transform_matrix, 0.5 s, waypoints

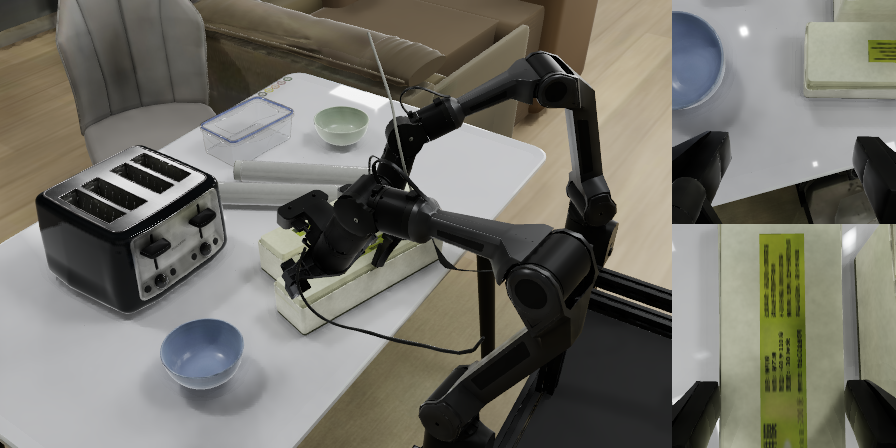R 304 25 86, 12 36 -93, 95 -31 0, 69. L 260 235 189, 45 -14 -88, -32 -95 -1, 71. Camera -233 948 939, 43 -67 -60, -84 -54 0
right matrix: 0.287 0.951 0.119 0.304 0.881 -0.310 0.356 0.025 0.376 0.003 -0.927 0.086; gripper: 0.069
left matrix: 0.832 -0.318 0.455 0.260 -0.284 -0.948 -0.145 0.235 0.477 -0.009 -0.879 0.189; gripper: 0.071

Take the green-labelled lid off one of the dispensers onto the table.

right matrix: 0.301 0.946 0.123 0.306 0.877 -0.325 0.354 0.021 0.375 0.001 -0.927 0.131; gripper: 0.056
left gripper: 0.070
